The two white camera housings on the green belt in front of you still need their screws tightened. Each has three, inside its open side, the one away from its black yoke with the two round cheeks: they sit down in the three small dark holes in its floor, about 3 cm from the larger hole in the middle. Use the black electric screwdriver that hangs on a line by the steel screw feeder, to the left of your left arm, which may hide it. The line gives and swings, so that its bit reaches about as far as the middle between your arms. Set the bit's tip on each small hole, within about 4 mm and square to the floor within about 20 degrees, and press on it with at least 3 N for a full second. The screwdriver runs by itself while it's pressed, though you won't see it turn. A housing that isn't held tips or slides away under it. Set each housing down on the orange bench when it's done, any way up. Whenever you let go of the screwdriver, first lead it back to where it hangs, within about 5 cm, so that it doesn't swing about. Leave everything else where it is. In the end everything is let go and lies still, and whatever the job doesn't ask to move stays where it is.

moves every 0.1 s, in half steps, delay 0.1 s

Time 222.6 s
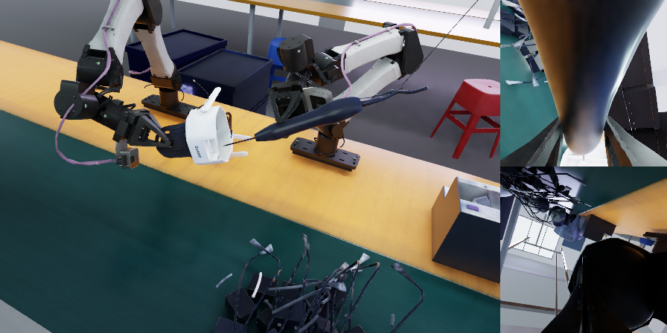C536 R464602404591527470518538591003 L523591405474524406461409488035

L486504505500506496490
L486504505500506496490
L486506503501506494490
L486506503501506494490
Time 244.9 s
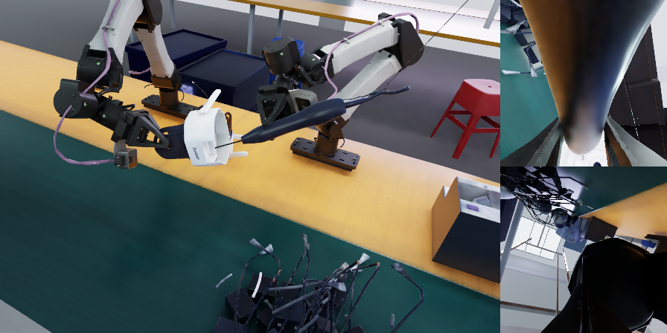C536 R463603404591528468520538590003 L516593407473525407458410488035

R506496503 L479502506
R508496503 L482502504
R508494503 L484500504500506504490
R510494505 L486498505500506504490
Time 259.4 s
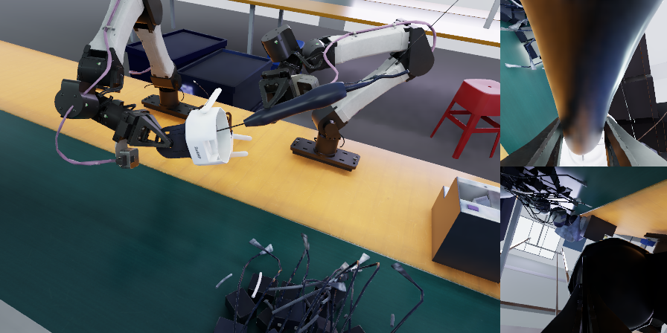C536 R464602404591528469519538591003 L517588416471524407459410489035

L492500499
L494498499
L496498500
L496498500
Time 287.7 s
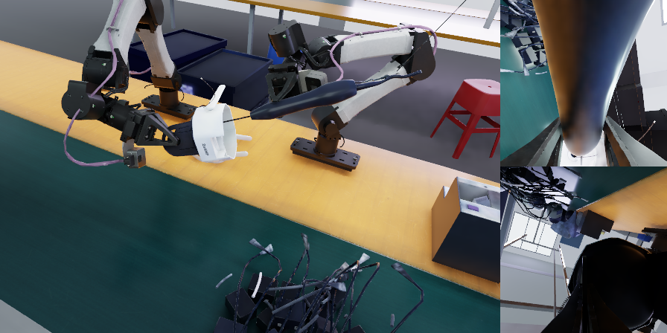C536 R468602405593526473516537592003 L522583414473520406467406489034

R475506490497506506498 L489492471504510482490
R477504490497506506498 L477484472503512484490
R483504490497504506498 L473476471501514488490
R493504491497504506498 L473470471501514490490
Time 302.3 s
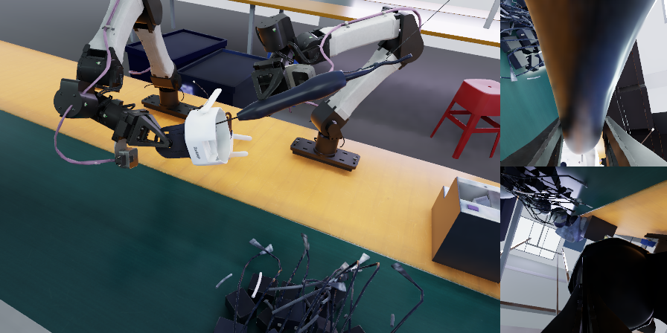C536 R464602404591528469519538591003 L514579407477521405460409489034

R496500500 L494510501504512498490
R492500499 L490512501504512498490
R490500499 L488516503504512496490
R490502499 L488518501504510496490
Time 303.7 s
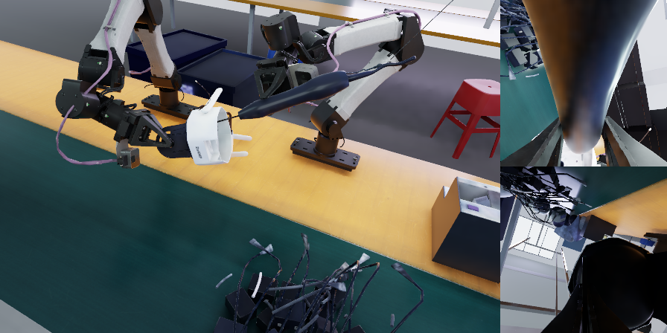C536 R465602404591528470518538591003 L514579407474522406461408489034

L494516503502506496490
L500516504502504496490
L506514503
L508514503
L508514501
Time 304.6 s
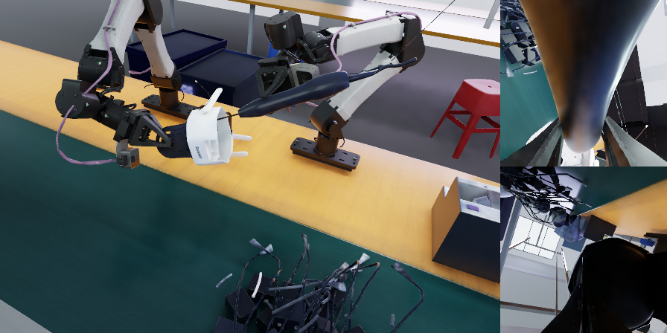C536 R465602404591528470518538591003 L514578407470522407462408490034

L506518499503498492490
L506518499503498492490
L506516499501498494490
L506512499
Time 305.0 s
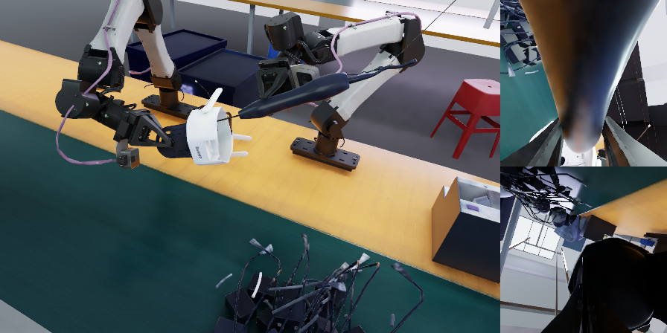C536 R465602404591528470518538591003 L514579407470523407461408490034

L504506498
L504498498
L502496498
L502496498
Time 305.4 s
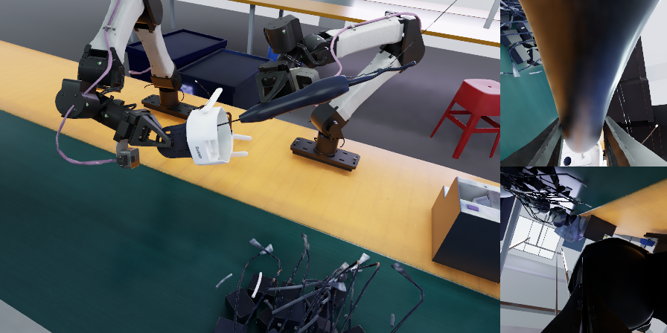C536 R465602404591528470518538591003 L515581407471524407460409489034

L502496498
L502496498
L502496498
L502496498
L502496498
L502496500
L502496500
L502496500
L502496500
L502496500
L502496500
L502496500
L502496498
L502496498
L502496500
L502496500
L502496498
L502496498
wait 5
L494498499
L488498501
L482500500500498504490
L482496500499498506490
L484494500499500508490
L486492503499502510490
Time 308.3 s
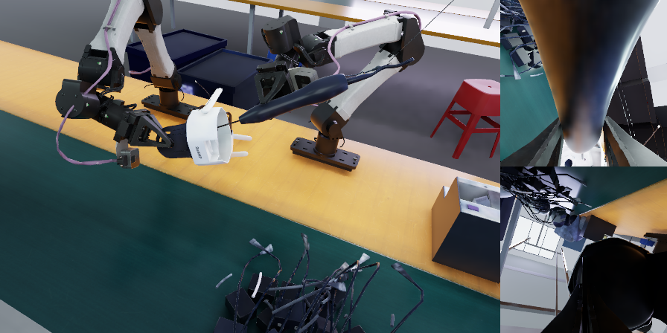C536 R465602404591528470519538591003 L515581407473523407458410490034

L486494503501504508490
L486496505501504508490
L486496505501504508490
L486496503501504508490
L488496503501504508490
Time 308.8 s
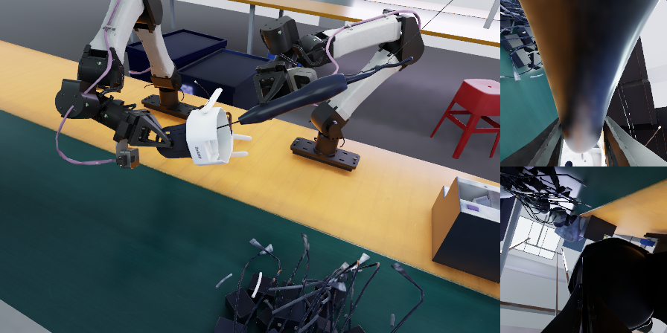C536 R465602404591528470519538591003 L514581407474523406458410490034

L488496503501504508490
L488496503501504508490
L483498506501504508490
L479500510501504508490
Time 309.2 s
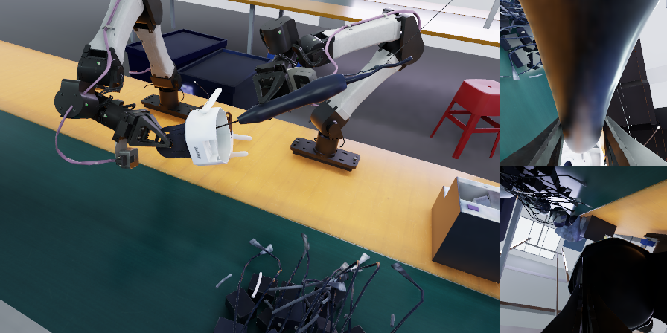C536 R464602404591528469519538591003 L514581407474522406458410490034

L477500512501504508490
L475500514501504510490
R506500501 L473500514503506510490
R506500501 L470502515503506512490
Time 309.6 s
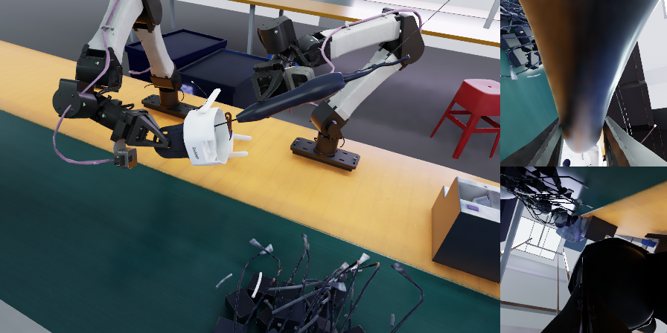C536 R463602404591528469520538591003 L513581408475521405459409491034

R508498501 L473502514503508510490
R508500501 L473500512505510511490
R510498501 L473500510505512511490
R510498501 L473500510505512511490
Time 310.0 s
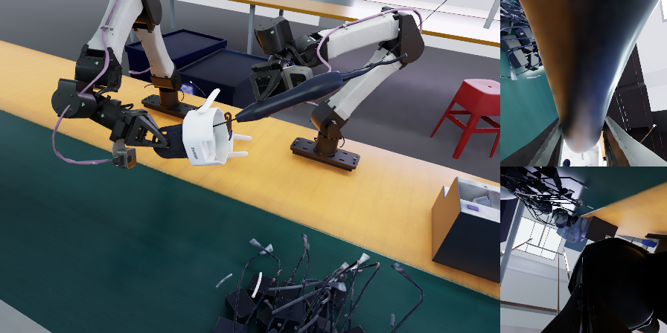C536 R463602404591528468520538590003 L513581408477520405460409491034

R510498501 L473500510505512511490
R508498501 L473500510505512511490
R508498501 L473500510505512511490
R508498501 L473500510505512511490
R508500501 L473500510505512511490
R508498501 L473500510505512511490
R508498501 L473500510505512511490
R506498501 L473500510505512511490
R506498501 L473500510505512511490
R508498501 L473500510505512511490
R508498501 L473500510505512511490
R506498501 L473500510505512511490
R506498503 L473500510505512511490
R508498503 L473500510505512511490
R508498503 L473500510505512511490
R506498501 L473500510505512511490
R506498503 L473500512505512511490
R508498503 L501492506507512509490
R506498503 L530484501507512507490
R506498503 L536488499508514505490
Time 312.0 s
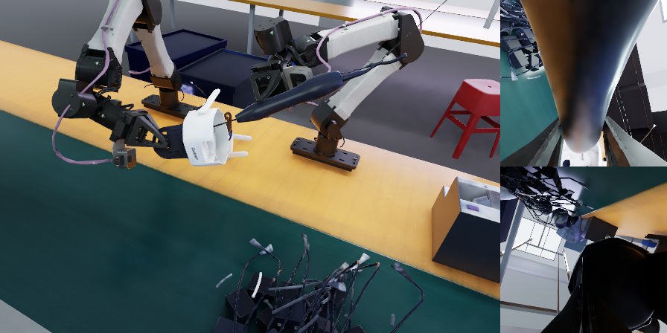C536 R464602404591528469519538591003 L513581408477520405460409491034

L553486497508512501490
R482498496 L567494492507508491490
R474500494 L561504492507506487490
R476500494 L569506490506502478490
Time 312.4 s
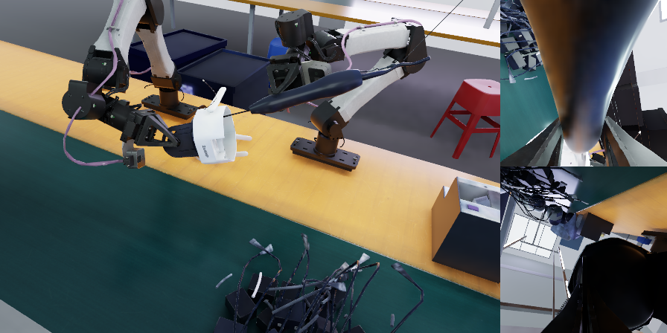C536 R468602405592527472516538591003 L522576407472520406465407491034

R480500494 L573508489506500474490
R488502497 L561510492506500474490
R470504515503502514498 L561518492507498469490
R451506532506502527498 L561522492507496465490
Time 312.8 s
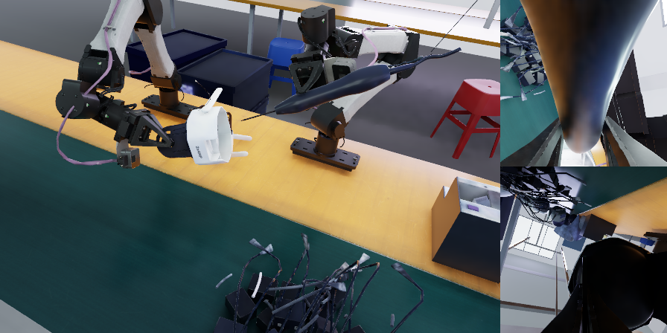C536 R465602405591528470518538591003 L533573405476521405461408489034

R443504535505502531498 L555524493507498465490
R432502542504502539498 L559526491506496460490
R431504552506502543498 L561526494506496458490
R443500551506500541498 L553526495506496460490
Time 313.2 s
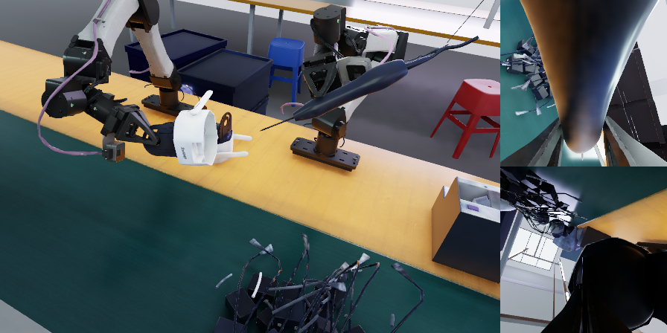C536 R455604408587539469516537592003 L542574402483524404453413486034

R439494555506500543498 L557526493506496458490
R434490556506498545498 L561526494506494456490
R441492551506498541498 L553526495508498461490
R434494556508500543498 L557528495508496459490
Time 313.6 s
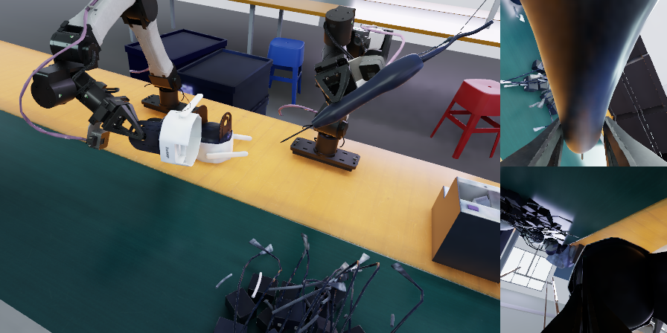C536 R446605415578555470511536593003 L551574400492525404444419483034

R430498560510500545498 L558532497510494457490
R439498555508500541498 L550532501510496459490
R434498560510500545498 L556536501512494457490
R430502566512500547498 L564542502514492455490
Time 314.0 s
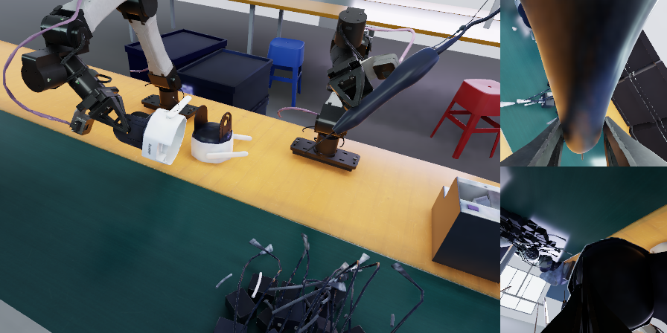C536 R436605421566568470506536593003 L559574398501526403436426479034

R444504559512500541498 L552542505514494459490
R439508569516500544498 L560548508516492457490
R437514576520502548498 L563548510518490457490
R452514566518500540498 L551542511517494463490
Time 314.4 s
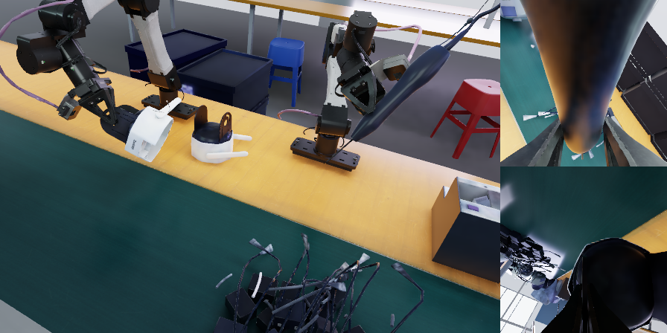C536 R427604427552580470501535594003 L568577398511528405429435473034

R447512571518502544498 L559544514518490461490
R443512575517502550498 L561546518520488460490
R438514587519504556498 L574554525524484456490
R431510588518504562498 L582554528524480454490
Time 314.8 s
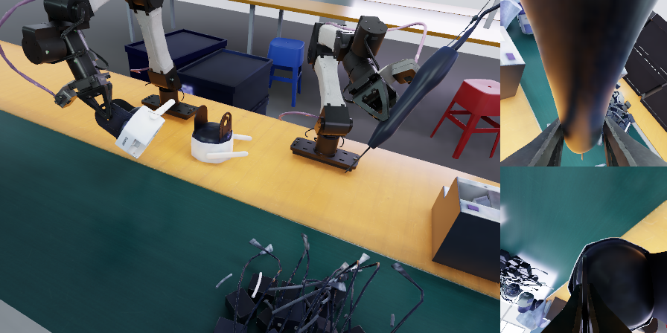C536 R421605436537589474497529596003 L577580399521530407424446465034

R434508584516504566498 L583554532526480454490
R434510584518504568498 L581552532526482456490
R440512585518504568498 L581550532526482456490
R442508583518506568498 L579550532526482456490
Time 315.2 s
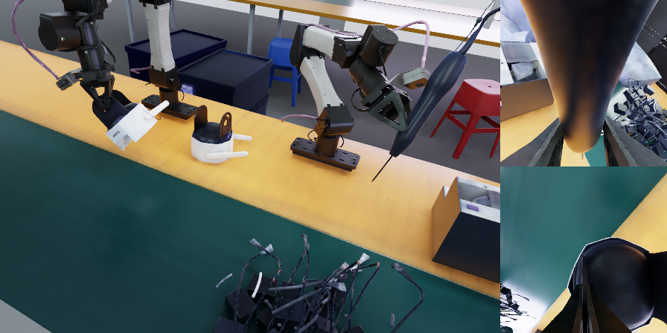C536 R415606449513597479493522597003 L590585402537534414422461451034

R448506582518506570498 L577548531526482456490
R450502580518506570498 L579550532528480458490
R446500579518508570498 L585552532528478462490
R444498579517510572498 L589556532527478468490
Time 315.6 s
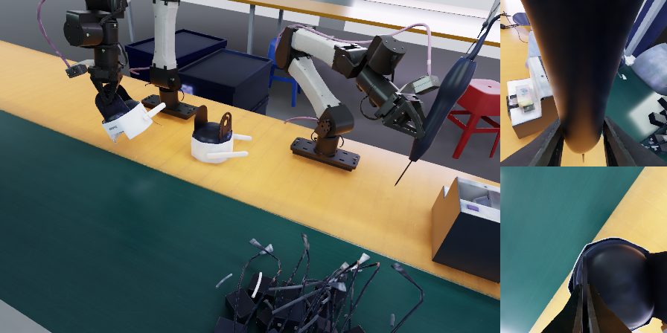C536 R412608461489598484488514598003 L602589406552532421424476440033

R448494559514508560498 L568550526524484476490
R446490559512510561498 L564548528522484482490
R444488563514510566498 L566552528519482488490
R451490554513508555498 L552550525519486490490
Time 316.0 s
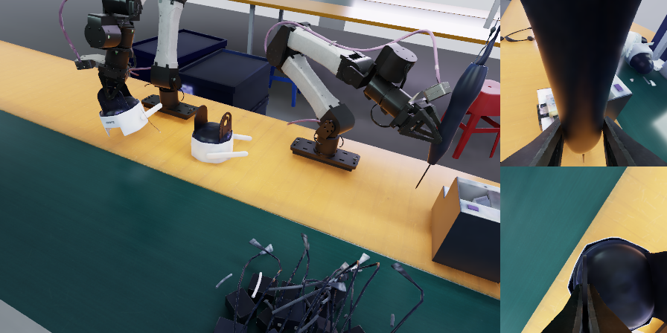C536 R410609470469594489488508599003 L613593409563529428428486432033

R454502544511508549498 L556554529519482494490
R455512532510508543498 L550554529516482498490
R459522528510506539498 L551554531514480499490
R462506519507506535498 L539554532514482503490
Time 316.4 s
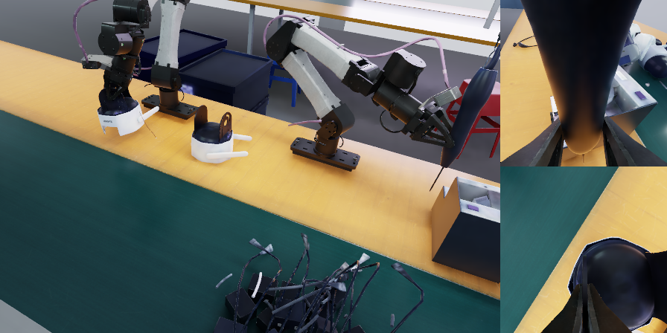C536 R408613476457590493489503599003 L621595410569527433432491427033

R463498511503504532498 L531554533514484505490
R465496505501504530498 L527552533513484507490
R467500507503504528498 L529556533513482507490
R469500507506504527498 L527554533513482507490
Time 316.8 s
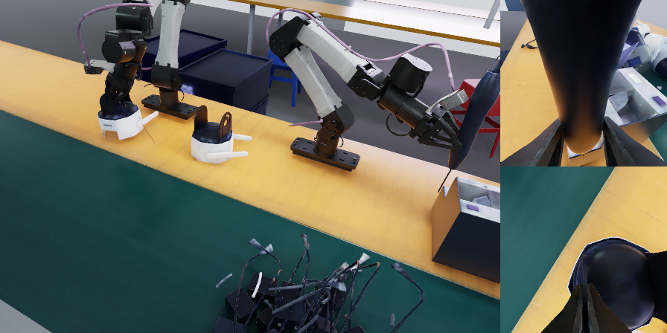C536 R408617477455589493490503599003 L626596410571527435434493425033

R469498507508502527498 L525554534513482509490
R469498507508502527498 L525556536513482509490
R469500509508502527498 L527554539513480509490
R471504511508502525498 L528552541513478507490
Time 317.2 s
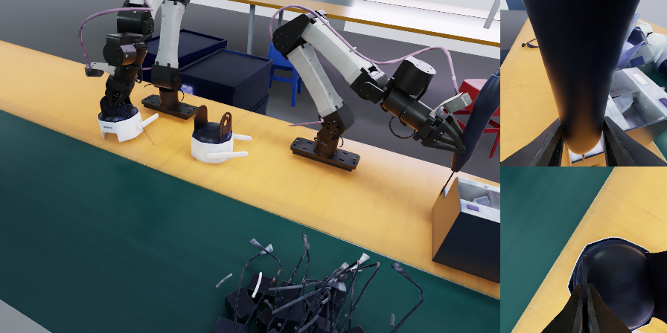C536 R408618477453588493490503599003 L628598410571527435435492425033

R473502512508502523498 L524546542511478507490
R477502512508502519498 L520544542511478507490
R479500512508502517498 L516546542513480507490
R479500512508502517498 L514546542513480507490
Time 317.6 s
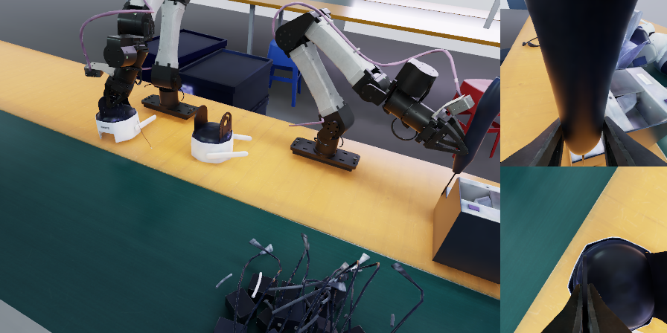C536 R406618477451587492490503599003 L630598410572528436435492424033

R481500512508502517498 L514546542513480507490
R481500512508502517498 L514546542513480507490
R481500512509502515498 L513542537513482507490
R485498511509502513498 L508534527511486507490
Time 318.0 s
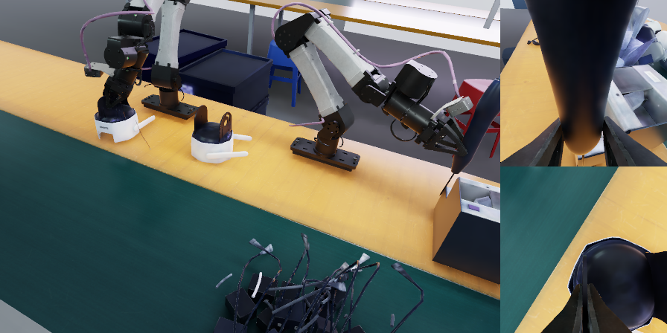C536 R406619477449586493490503599003 L630600412573528438437493422033

R487496509507502511498 L503524514507492507490
R491494505505500509498 L497522508505498509490
R494492503501500506498 L494520503503500508490
R494492501 L494518499503502508490
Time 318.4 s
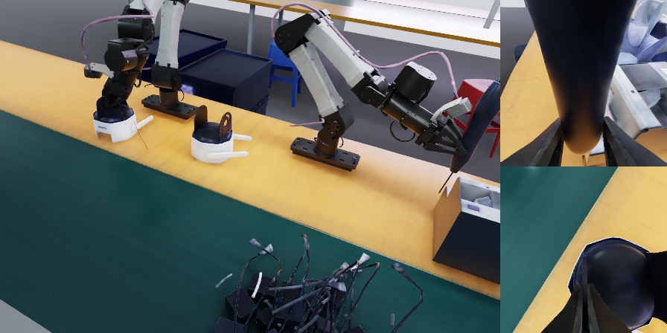C536 R405619478446584495490500600003 L632602415577531444443495418033

R494492501 L494512497501502506490
R496494500 L496506498
R498494500 L496502496
R500496500 L498500496
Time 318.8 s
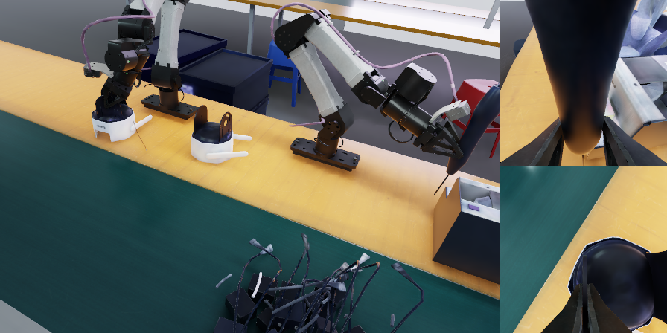C536 R404619478445583496491499600003 L632604416576534445443495418033

R500496500
hold
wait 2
L498496498
L498496498
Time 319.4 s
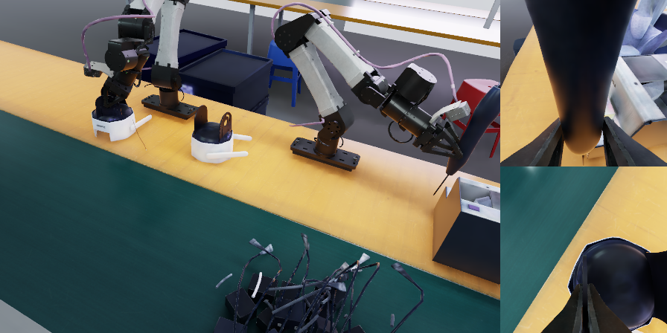C536 R404619478444583496491499600003 L632604416576534445443495418033

L500496498
hold
L500496498
R500498498500500500538 L500496498500500498534
R500498498500500500538 L500496498500500498534
R500500496498500500525 L500496500500500498529
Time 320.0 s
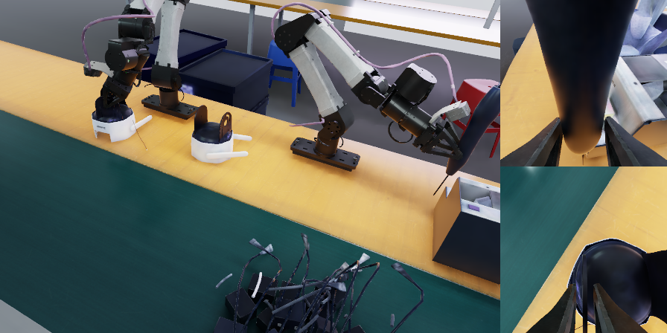C536 R404618478444583496491498600027 L631605416576535445443494418050

R502502496 L504492500
R505502494 L504490500501500494500
R505502494 L502490498501502494500
R504502496 L502490498
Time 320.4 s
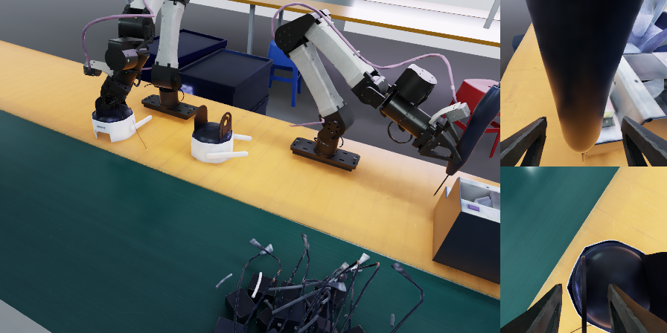C536 R403618478443582496490498600040 L631605416576535445444493418065

R502502496 L502490498
R502502496 L502490498
R502502496 L502490498
R502502496 L500492498
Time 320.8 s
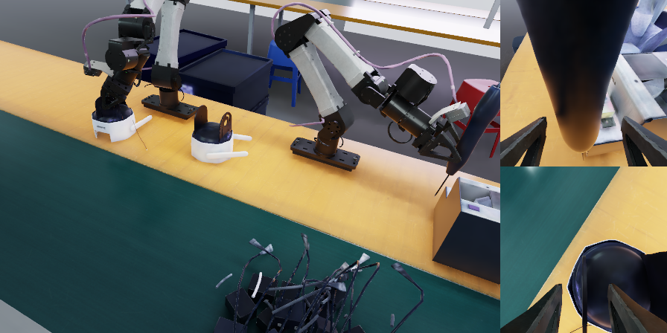C536 R404618478443582496490498600040 L631605416576535445443495418065

R502502496 L500494498
R502502498 L500496498
hold
hold
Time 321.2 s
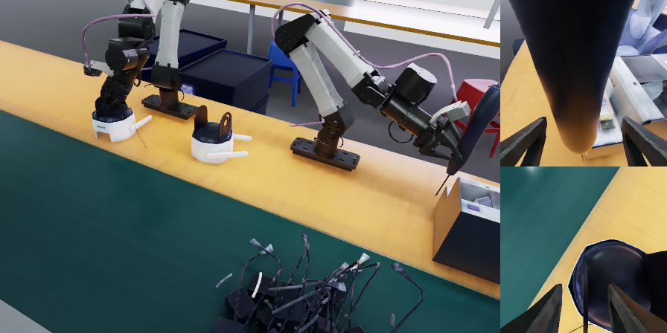C536 R404618478444583496490499599040 L632604415576534445443495418065

hold
R518476502 L478500516
R534452503 L457500532
R538444506 L448506539
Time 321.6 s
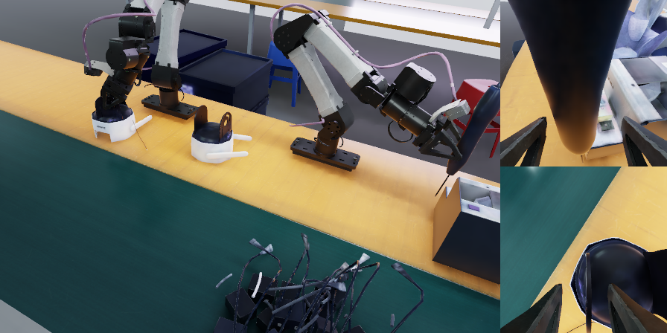C536 R405616477444583494489500599040 L630602416577531444442495418065

R536438521506506501500 L444514543505498509500
R529440533510508501500 L446528543511498515500
R527440535512506503500 L448534541512498519500
R513462533512506503500 L463538531512498519500
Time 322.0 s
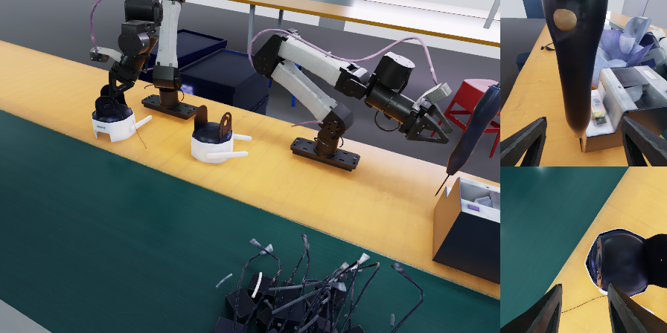C536 R412606474446583490488504599040 L622596422578523442442495419065

R511450535514506505500 L467508527512498519500
R509428533514506505500 L467468529511498515500
R506436525511504507500 L474458524505498509500
R497464528511504507500 L482478516505498507500
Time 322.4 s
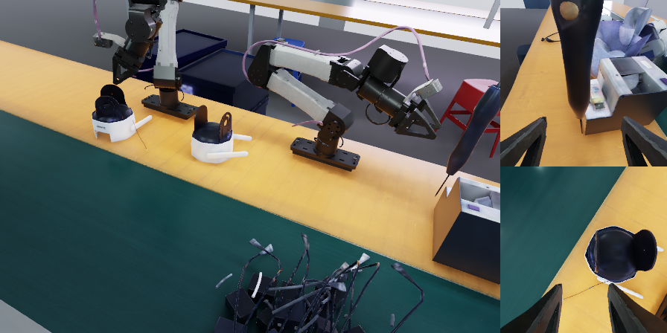C536 R416595475447584489489505599040 L617593425577528443442495419065

R493498535517504508500 L491518511507498511500
R491504529515502507500 L493526507509498513500
R490504521513502507500 L495516506505498509500
R490502517511502507500 L497512506503498506500
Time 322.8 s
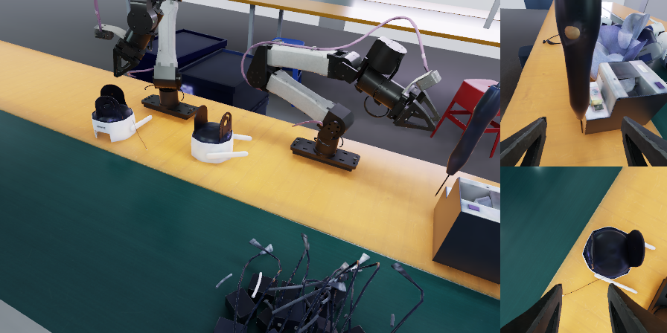C536 R416593477446584492490503599040 L616592426577530444442495418065

R491502513509500507500 L499506506
R493502509506500505500
R495502506
R498504504 L500494502
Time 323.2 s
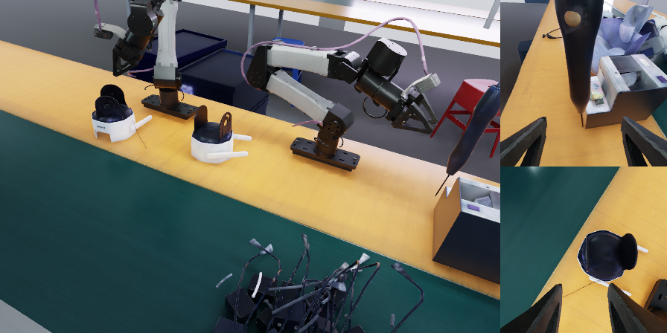C536 R415593478444583495491500600040 L616594427576533444443495418065

R500504504 L502494500
R500504502 L502494500
hold
hold
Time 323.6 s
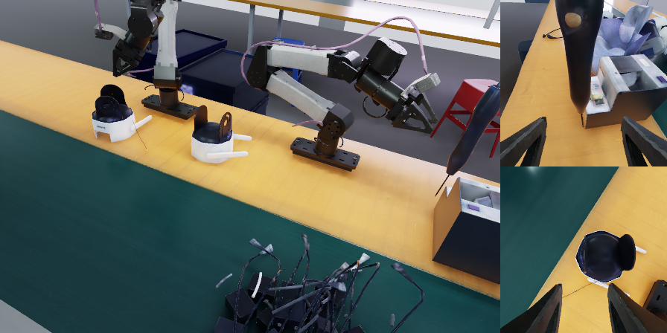C536 R415593478444583496491499600040 L616594427576533444443495418065

hold
hold
hold
hold
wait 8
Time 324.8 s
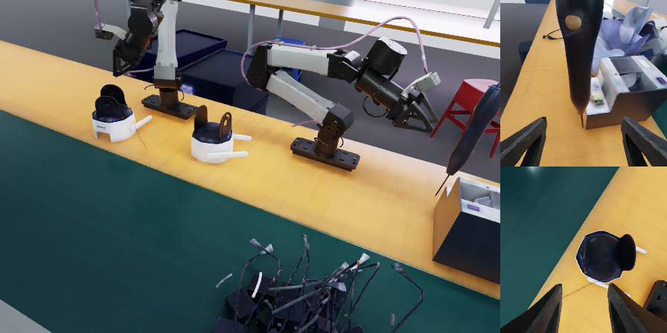C536 R415593478444583496491499600040 L616593427576532444443494418065

done
